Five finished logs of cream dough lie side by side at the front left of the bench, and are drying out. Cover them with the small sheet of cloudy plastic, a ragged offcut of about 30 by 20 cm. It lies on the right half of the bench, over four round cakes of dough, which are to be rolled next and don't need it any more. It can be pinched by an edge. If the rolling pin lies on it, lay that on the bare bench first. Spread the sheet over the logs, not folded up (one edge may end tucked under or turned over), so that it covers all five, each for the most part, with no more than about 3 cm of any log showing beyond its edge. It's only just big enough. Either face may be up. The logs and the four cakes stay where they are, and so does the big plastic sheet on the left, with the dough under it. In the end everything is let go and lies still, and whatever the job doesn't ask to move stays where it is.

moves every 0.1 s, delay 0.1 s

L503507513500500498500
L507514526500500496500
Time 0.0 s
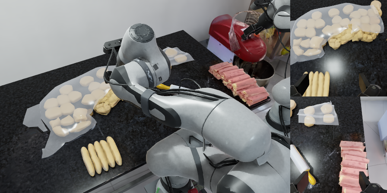C546 R630665522475587541587502549089e692618383 L474663434475587542589503546088e561618310

L510519539500500495500
L509517538501500495500
L510518542501499494495
L510518544501499493495
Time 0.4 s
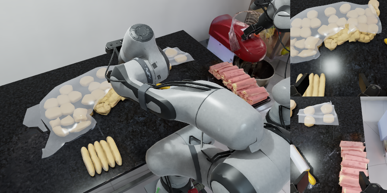C546 R630665522475587541587502549089e692618383 L476668441478588542589501546088e557613314

L511519548501499492500
L508513541501499494500
L508513543501499494500
L508513546501499493500
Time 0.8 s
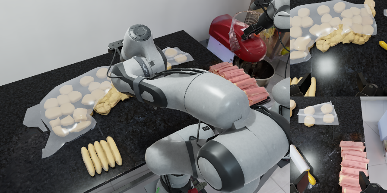C546 R630665522475587541587502549089e692618383 L479674451482589542589496546083e551605321

L510515550501499493500
L508512542501499494500
L509514544500499494500
L509514547501499493500
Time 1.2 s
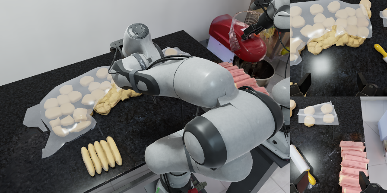C546 R630665522475587541587502549089e692618383 L481679461487590542588491546083e545599330

L511516552501499493500
L508513544501499494500
L508514545501499494493
L508515547501498493493
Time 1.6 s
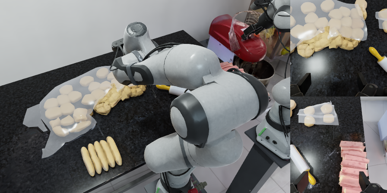C546 R630665522475587541587502549089e692618383 L484684471492590542588487546082e538594340

L510517551501498493495
L508513544501498494500
L508515546501499494500
L509516548501499494500
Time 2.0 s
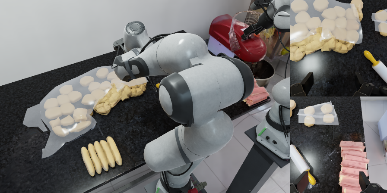C546 R630665522475587541587502549089e692618383 L486689482496591542587482547076e533592352

L510517552502499493500
L507514544502499495500
L507515545501499495495
L507516547501500494495
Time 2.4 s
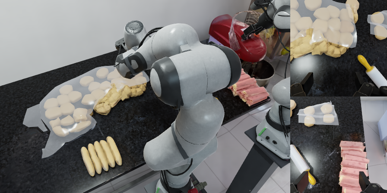C546 R630665522475587541587502549089e692618383 L489695492501591542585477548076e529591363

L508517552502500494500
L506514544502500495500
L506516546502500495500
L507517547502500495500
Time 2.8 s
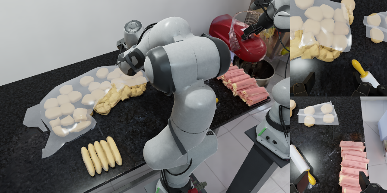C546 R630665522475587541587502549089e692618383 L492700502505591542583473548071e526592375

L508518552502500494500
L506514544502500496500
L507515546502501496500
L508516548502501495500
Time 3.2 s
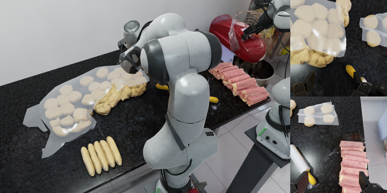C546 R630665522475587541587502549089e692618383 L494705512510590542581468549071e523595386

L510517553503500494500
L508514544502500495500
L508516546502500495493
L509517548502501495493
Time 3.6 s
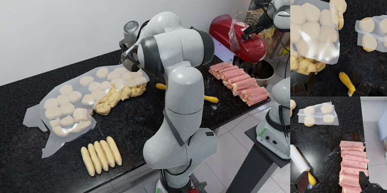C546 R630665522475587541587502549089e692618383 L496711523514589543580464549071e521599396

L511518552502501494495
L509514544502501494500
L509516545501501494500
L510516546501501493500
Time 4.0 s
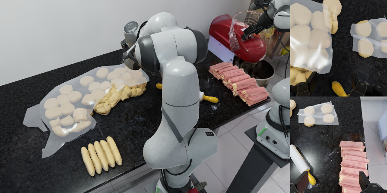C546 R630665522475587541587502549089e692618383 L499716533517588543578461549064e519605406

L511517550501501492500
L509513543502500493500
L509515545502500493495
L510516547501500493495
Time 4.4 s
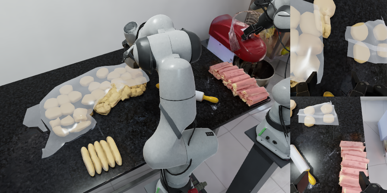C546 R630665522475587541587502549089e692618383 L501721544521587544576457548064e517612415

L511516549501500492500
L509513543501499493500
L508512540501499493500
L507510537501499493500
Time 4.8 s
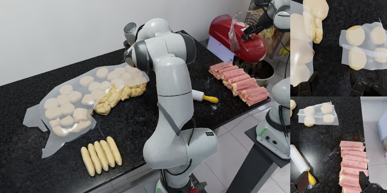C546 R630665522475587541587502549089e692618383 L504727554525586544575454548060e515619422

L507507534501499494500
L506505531502499494500
L506504527501499495500
L505503523501499495500
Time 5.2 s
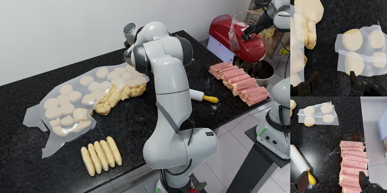C546 R630665522475587541587502549089e692618383 L505730561528585544573451548060e514626427

L505502520501499495500
L505501519501499496500
L505501518501499496500
L505500517501499496500
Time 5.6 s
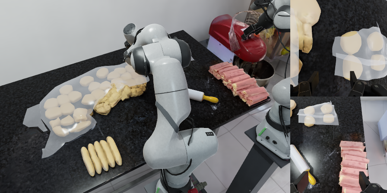C546 R630665522475587541587502549089e692618383 L506732564529585544572450548060e514630430

L504499515501499496500
L504498512500499497500
L504497510500500497500
L503496508
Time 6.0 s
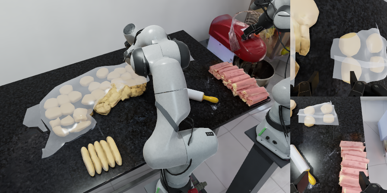C546 R630665522475587541587502549089e692618383 L506733566530584545571449548060e513632431

L503496507
L502497507
L502498506
L501499504
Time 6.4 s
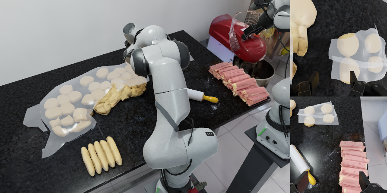C546 R630665522475587541587502549089e692618383 L507732567531584544571448548060e513633432

L501500502
hold
hold
hold
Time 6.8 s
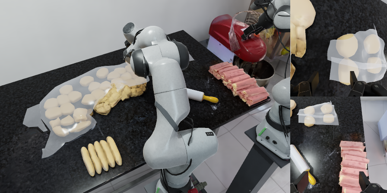C546 R630665522475587541587502549089e692618383 L507732568532584545570448548060e513635432

hold
L504512506
L507525512
L508527514
L509535519
L509536521
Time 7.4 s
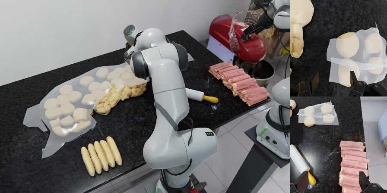C546 R630665522475587541587502549089e692618383 L509737570533583544570447548060e513639434

L507531521
L507528521
L506523520502500502500
L505519519502500503500
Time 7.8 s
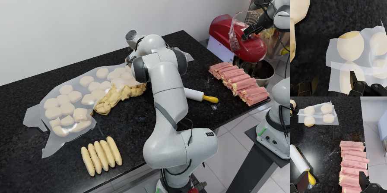C546 R630665522475587541587502549089e692618383 L512747574535583544569446548060e513648438

L504515516502500503500
L503513514501500503500
L502510512501500503500
L502509511500500504500
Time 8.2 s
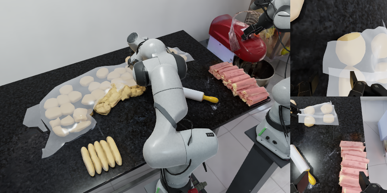C546 R630665522475587541587502549089e692618383 L513751577535582545568445548060e514654440

L503509509500500504500
L504509508500501503500
L504509507500501503500
L501507505500501503460
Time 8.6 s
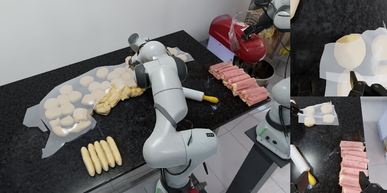C546 R630665522475587541587502549089e692618383 L515753580535582545568445548060e515658441

L500505504500500504460
L500503503499500504460
L500502502499501504460
L500502502500501504464
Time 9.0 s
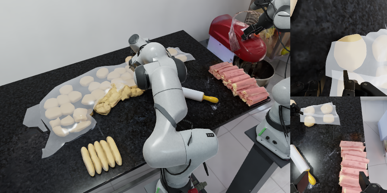C546 R630665522475587541587502549089e692618383 L515754580535582545568445548031e515660441

L499502501500501504474
L499503500499500503484
L499502500500500502489
L499502500500500501490
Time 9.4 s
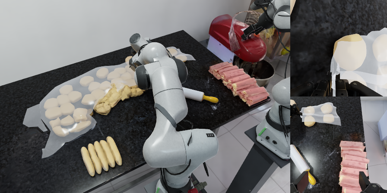C546 R630665522475587541587502549089e692618383 L515754581533583545570446548010e516661442

L498501500500500501490
hold
hold
hold
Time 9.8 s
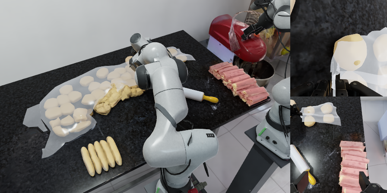C546 R630665522475587541587502549089e692618383 L515755581532583545570447548010e516661442

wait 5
L503488492499495502490
L507477483497490504490
L513471470494485507490
L520466457491483509490
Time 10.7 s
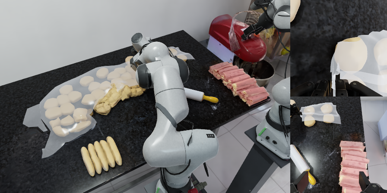C546 R630665522475587541587502549089e692618383 L515753581528584546568449552010e519658441

L524468447489481509490
L524472440488480509490
L523479437488479508490
L521485436487478507490
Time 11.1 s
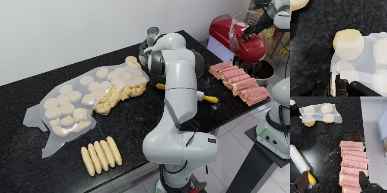C546 R630665522475587541587502549089e692618383 L522746573510590542562461568010e531644438

L523489437488478506490
L524491438489478504490
L518493448491483502490
L518494447493484500490
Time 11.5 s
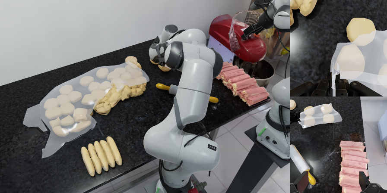C546 R630665522475587541587502549089e692618383 L531743562495594535548472583010e545634432

L518494446495484498490
L517494445496485498490
L521494442496486497491
L521493442497486497491
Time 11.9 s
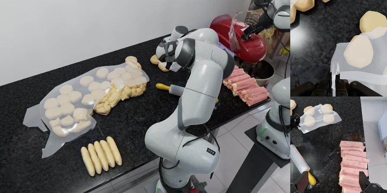C546 R630665522475587541587502549089e692618383 L537742553488594531535475590009e554629427

L520494443498487497491
L513495453498491498491
L510496456499494498491
L506497460499495497491
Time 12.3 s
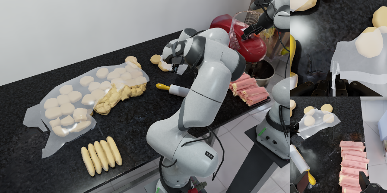C546 R630665522475587541587502549089e692618383 L543741543485595529525475594009e559624421

L504497461498496497491
L504497463498497497491
L504496467498498497491
L505497469499498498491
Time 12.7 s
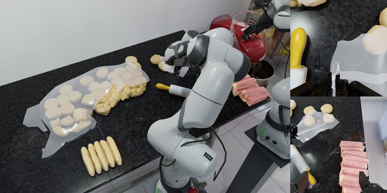C546 R630665522475587541587502549089e692618383 L545741538484595528521475595009e561621417

L504497470499498498491
L504498471498498498491
L504498471498499497491
L503498474498499497491
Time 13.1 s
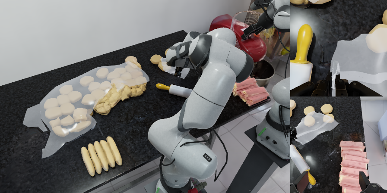C546 R630665522475587541587502549089e692618383 L547741534483594528519475595009e562620415

L501498477498499497491
L500498479
L500499480
L500499481
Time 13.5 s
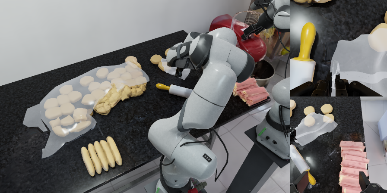C546 R630665522475587541587502549089e692618383 L547740533484595528518475595009e562619414

L501499481
L500499483
L500500486
L500501491
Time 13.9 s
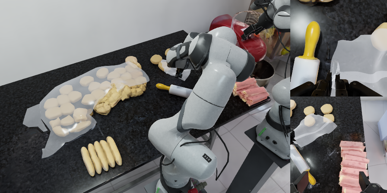C546 R630665522475587541587502549089e692618383 L547740530485595527517476595009e561617412

L500501496
hold
L501502502
L501502503
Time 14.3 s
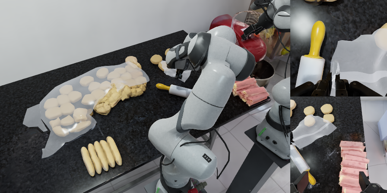C546 R630665522475587541587502549089e692618383 L547740527486595526517476596009e560615411

L500502503
L499501503
L498501503
L498501503
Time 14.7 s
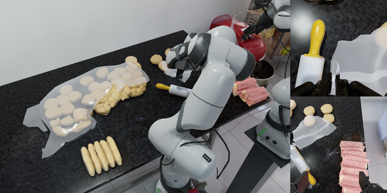C546 R630665522475587541587502549089e692618383 L548740527486595526517476596009e561615411

L498501503
L498501503
L499501503
L500501503
L501501503
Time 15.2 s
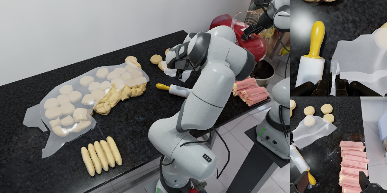C546 R630665522475587541587502549089e692618383 L547740527486595526518476596009e560615411

L501501503
L500501503
L500501502
hold
